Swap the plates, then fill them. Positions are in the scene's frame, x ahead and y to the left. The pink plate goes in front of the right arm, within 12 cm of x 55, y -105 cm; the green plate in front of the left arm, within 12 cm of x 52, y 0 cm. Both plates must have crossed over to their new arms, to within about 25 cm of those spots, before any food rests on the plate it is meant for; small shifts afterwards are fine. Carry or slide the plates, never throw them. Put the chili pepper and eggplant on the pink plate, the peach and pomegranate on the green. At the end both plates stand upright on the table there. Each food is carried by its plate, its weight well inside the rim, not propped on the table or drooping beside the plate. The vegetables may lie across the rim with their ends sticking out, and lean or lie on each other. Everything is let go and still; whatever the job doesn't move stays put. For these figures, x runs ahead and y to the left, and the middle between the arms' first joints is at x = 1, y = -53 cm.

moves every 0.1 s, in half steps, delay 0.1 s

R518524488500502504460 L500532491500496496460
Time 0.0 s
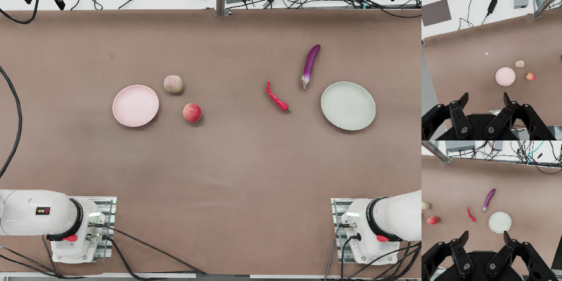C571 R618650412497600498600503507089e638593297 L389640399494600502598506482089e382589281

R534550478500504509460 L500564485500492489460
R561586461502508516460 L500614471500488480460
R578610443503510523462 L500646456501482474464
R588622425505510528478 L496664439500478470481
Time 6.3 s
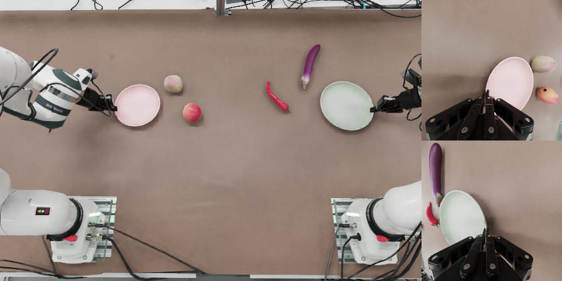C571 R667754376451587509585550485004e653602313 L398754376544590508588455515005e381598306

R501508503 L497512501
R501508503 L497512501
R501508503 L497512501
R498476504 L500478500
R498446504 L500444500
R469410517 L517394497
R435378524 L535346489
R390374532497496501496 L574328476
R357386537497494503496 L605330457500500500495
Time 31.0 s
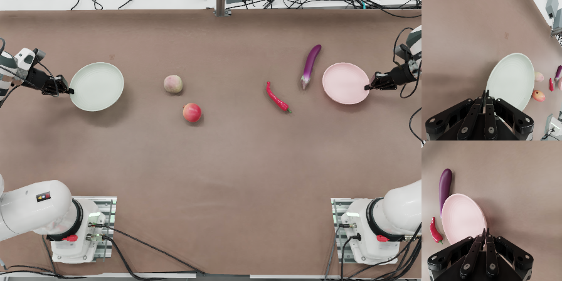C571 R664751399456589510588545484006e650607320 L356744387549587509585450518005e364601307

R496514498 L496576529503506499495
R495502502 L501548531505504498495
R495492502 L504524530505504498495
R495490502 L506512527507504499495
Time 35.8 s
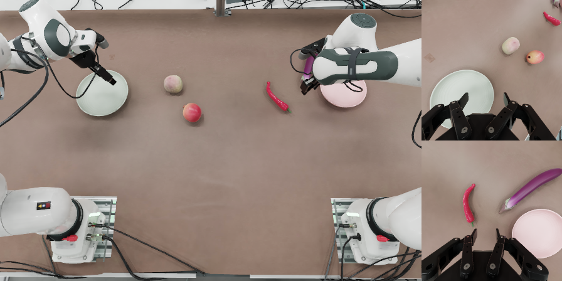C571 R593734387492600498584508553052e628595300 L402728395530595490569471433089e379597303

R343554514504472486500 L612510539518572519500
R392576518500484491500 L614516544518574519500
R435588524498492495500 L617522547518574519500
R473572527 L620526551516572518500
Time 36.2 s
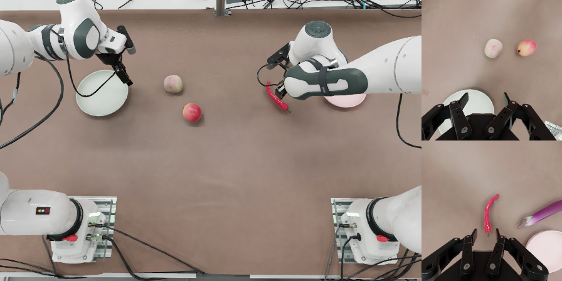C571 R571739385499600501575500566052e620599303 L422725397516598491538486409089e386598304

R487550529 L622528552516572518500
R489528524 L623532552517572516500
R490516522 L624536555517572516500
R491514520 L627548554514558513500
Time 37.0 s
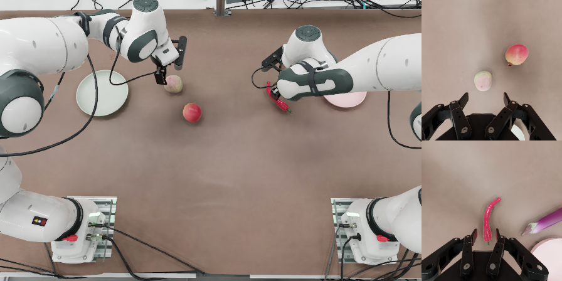C571 R570744388500600500575500566052e616603308 L457732402501600498486499401089e398607315

R495508502 L505552537
L501530533
R499496497 L500518530505502504500
R501494498 L499516528505502504500
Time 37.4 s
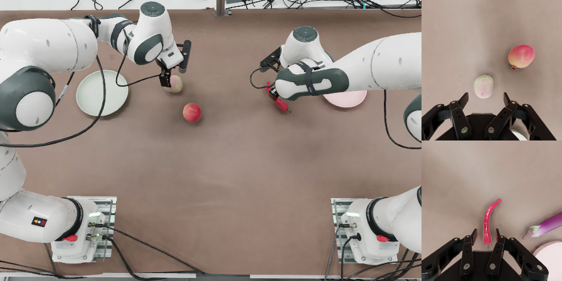C571 R569746389500600500575500566052e615604310 L458737404501600498485498401089e400611319

R502494496 L501518522
R503494497 L502518514
R503494497 L503514508
R503494497 L503508503
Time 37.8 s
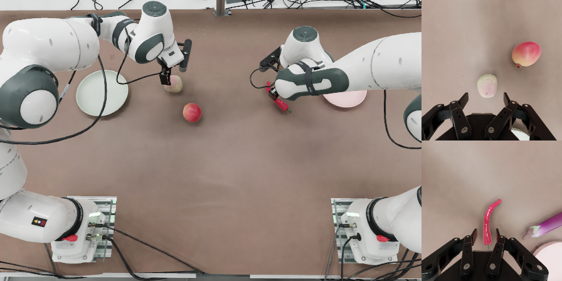C571 R569746389500600500575500566052e615604310 L458739407500600499484499401089e400613320

R502494496
R502494496 L501494498
R502494496 L502494496
R502496496 L500494496
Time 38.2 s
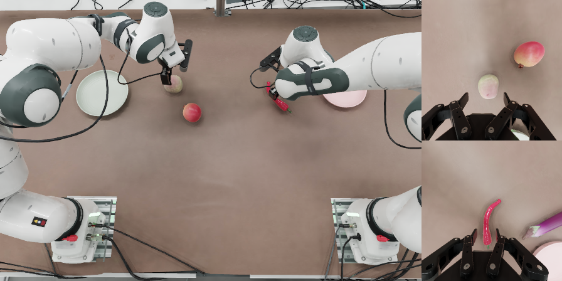C571 R569745389500600500575500566052e615604310 L458739407500600499485499401089e400614321

R502496495 L500496496
R502498495 L498496495
R503500493 L498496495
R503500493 L497496497
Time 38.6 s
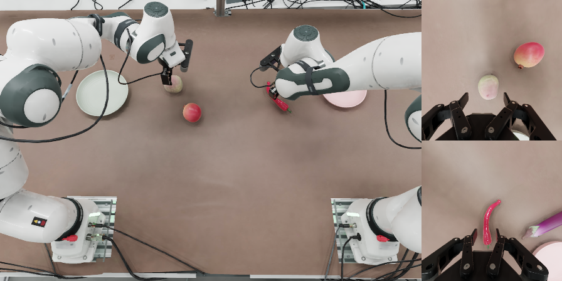C571 R569745389499600501575500566052e615604309 L458739407500600499485499401089e401614321

R502500495 L495496496
L495496496
L495496496
L495496496
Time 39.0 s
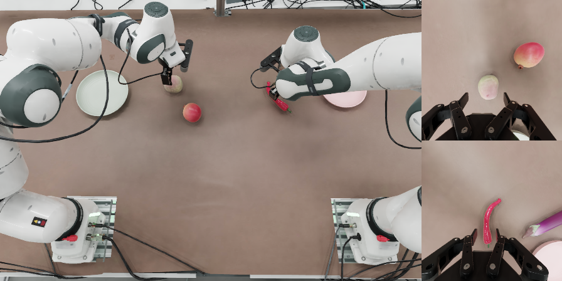C571 R570745388500600500575500566052e616604309 L458739407500600499485499401089e401614321

L495496496
L495498496
L495500496
L495500496
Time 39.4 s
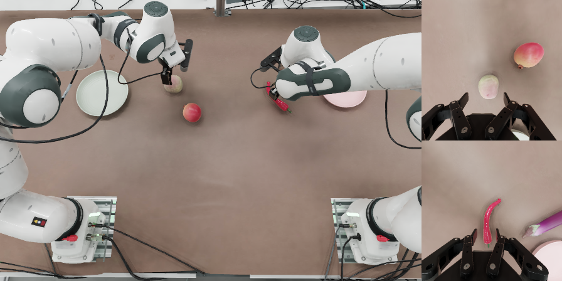C571 R570745388500600500575500566052e616604309 L458739407500600500485499401089e401613321

L497500497
hold
hold
hold
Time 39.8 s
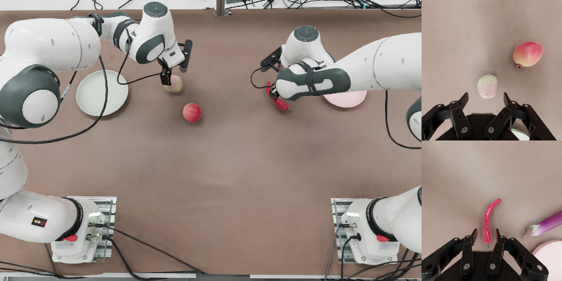C571 R570745388500600500575500566052e616604309 L458739406499600499485499401089e400613321

hold
R499524497 L502522496501510498500
R496548494500496500500 L500544491501520498500
R495566496 L501562492500520500500
R494578504 L502574495498516499500
R493576510502498501495 L505578504499510497500
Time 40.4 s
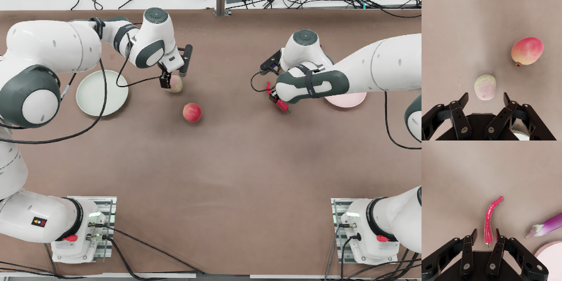C571 R570749386500600500574500567052e615605310 L457744404498600500480500402089e401614321

R494568515502500501495 L509578510499508497500
R493550516502500501495 L510570513499508497500
R492532518 L510560513499506497500
R489520519 L511542514499506497500
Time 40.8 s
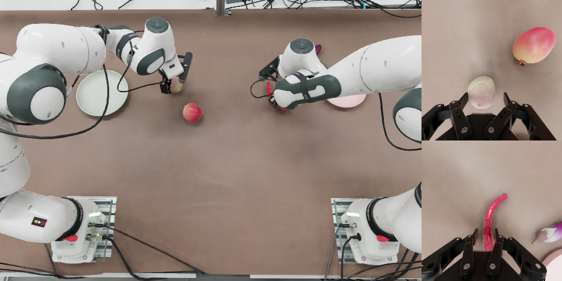C571 R570756385501600499574500567047e613608313 L456752404499600501478501402089e401617324

R488516521 L509534509
R489516519 L510532507496506500500
R489516519 L510532507496506500500
R491516516 L510532507496506500500
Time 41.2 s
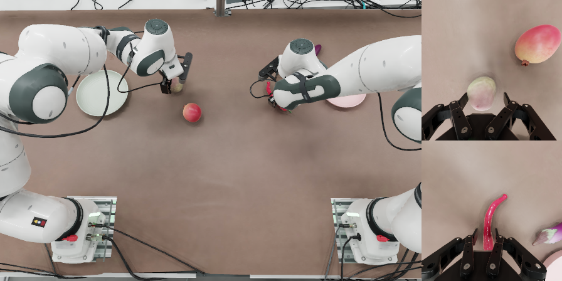C571 R570756386500600500574500567047e612608314 L456752405500600501478501402089e401618325

R494514513 L511530505
R497510507500500500460 L509518510498504499460
R498504504500500500460 L505502513500502500460
R500500500500500500460 L501490512502500501460
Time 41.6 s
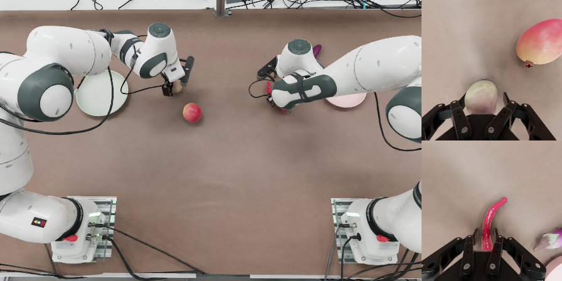C571 R569758388500600500574500567029e611610315 L458758405500600499476499403069e402621327

R501496498500500500472 L498484505502500501460
R501494498500500500483 L498488499502500501460
R501496498500500500483 L495492496500500500460
R502496496500500500483 L496492494500500500460
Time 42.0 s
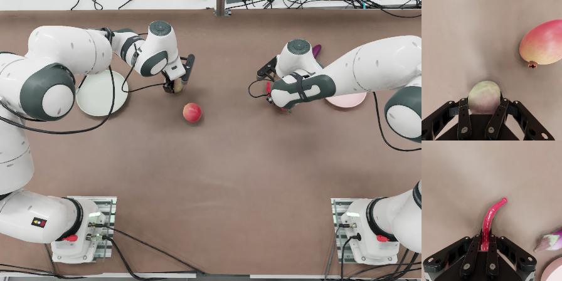C571 R569758388500600500574500567017e611610315 L458757406500600500476500403065e402621327

R502496496 L496492494
R502496496 L496492494
R502496496 L496492494
R502496496 L496492494
R502468496 L494462493
R503438497 L492434492
R532406501 L464410493
R565384502 L437400490
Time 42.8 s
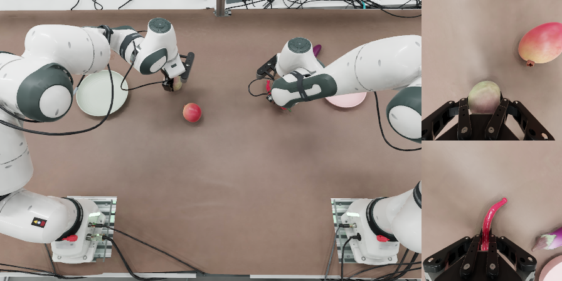C571 R568754389499600501574500567017e613608313 L457751407498600501475500403065e401618325

R613396506496514498490 L419420486497478497490
R648418506496528498490 L414446482496458494490
R669450505496540498490 L419470480496440494490
R671474504496544498490 L426488480498430495490
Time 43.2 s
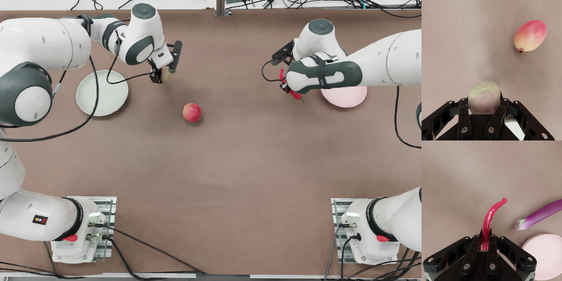C571 R582741394499600502579499561017e621602309 L445740408498600501485500401065e397611320

R663490502496548500490 L429494482498426495490
R653498504497552501490 L431496487500424496490
R646506506498554504490 L430496491501424494490
R642512510498554504490 L429496493502424495490
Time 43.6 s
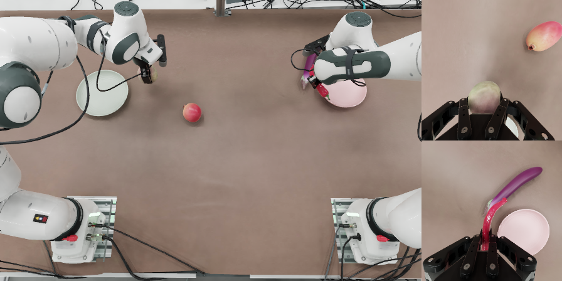C571 R613740397502600500592498540017e629599308 L431739407497600499524500403065e393607316

R624530511500540504490 L430496495502424495490
R606550512500526504490 L430498495502422495490
R561562510501514503490 L432498496503422493490
R527570508501508503490 L431498498505422493490
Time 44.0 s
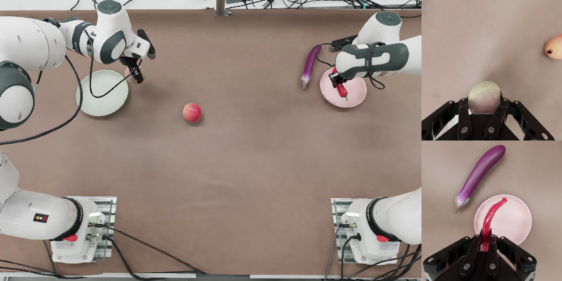C571 R632744398501600500597499526017e633600310 L419738406497600498557500418065e391605314

R502564505 L431498498504424495490
R491552505 L429498497504424495490
R490534507 L431500498504424495490
R490518507 L433502499504424495490
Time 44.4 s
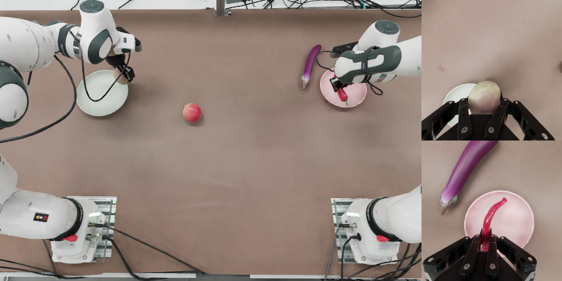C571 R633751398501600500597499525017e633602314 L406738406497600498582501443065e388603313

R491508509 L432504501504422495490
R493506510 L432506501504422495490
R491506509 L431510502504424495490
R491506509 L431514502504428495490
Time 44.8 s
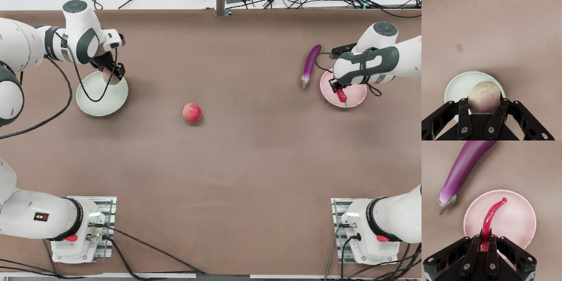C571 R633752398501600500597499524017e632603315 L394739406497600498597502477065e386603312

R494506508 L427532503504448495490
R497506507 L422550503504468495490
R498506505 L446564504504480495490
R498506504 L470576509502488495490
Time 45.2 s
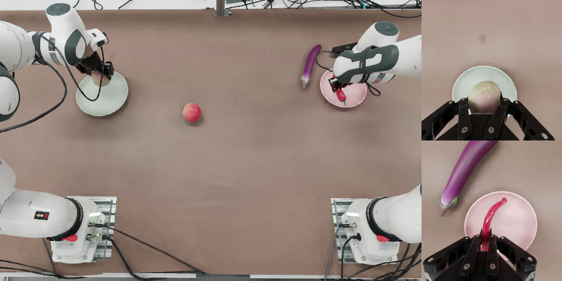C571 R632752399500600500597500523017e632603316 L381742405498600498600502496065e383604314

L496570514502492495490
L509562515502496495490
L512544518502496495490
R501496498 L512530518504496495490
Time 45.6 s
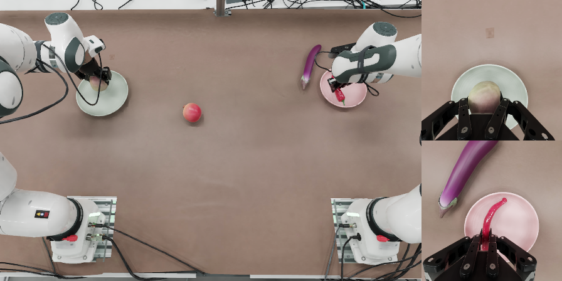C571 R632753399500600500597500524017e632604316 L379750404498600498600502498065e382606316

R503496499 L513520521504496495490
R503496499 L513516521504496495490
R503496499 L512516518502496495490
R503496499 L512516518502496495490
